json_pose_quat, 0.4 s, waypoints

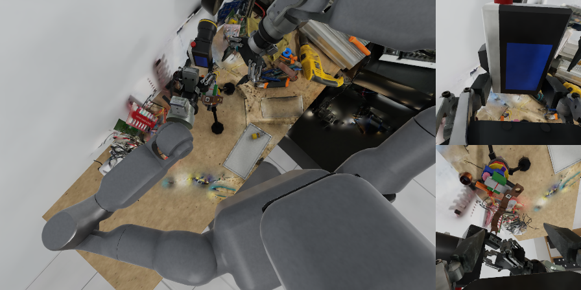R 437 -58 427, 0 54 -84, -99 -10 -7, 88. L 521 0 413, 78 -57 -26, -58 -81 2, 62. Camera 172 95 1094, 11 -5 -99, -39 -92 0
{"right": {"position": [0.437, -0.058, 0.427], "rotation": [0.213, -0.719, 0.635, 0.187], "gripper": 0.088}, "left": {"position": [0.521, 0.000, 0.413], "rotation": [0.195, 0.758, -0.235, 0.577], "gripper": 0.062}}

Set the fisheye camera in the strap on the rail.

{"left": {"position": [0.423, 0.040, 0.293], "rotation": [0.188, 0.752, -0.229, 0.589], "gripper": 0.022}}
